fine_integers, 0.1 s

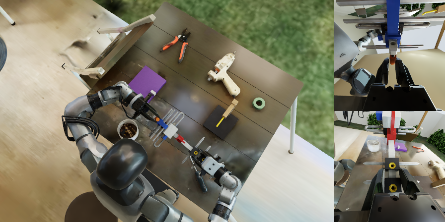R 247 -135 129, 12 93 -34, 99 -6 16, 30. L 242 54 240, -6 -100 3, 98 -5 18, 12. Camera 51 -151 1237, 23 19 -96, 61 -79 -1
24708,-13491,12943,-14695,-15377,-11988,2996,24225,5404,23951,13075,10228,-11249,1249

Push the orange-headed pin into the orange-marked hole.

24706,-13495,12926,-14672,-15358,-11999,0,24278,5439,23550,13046,10328,-11311,0
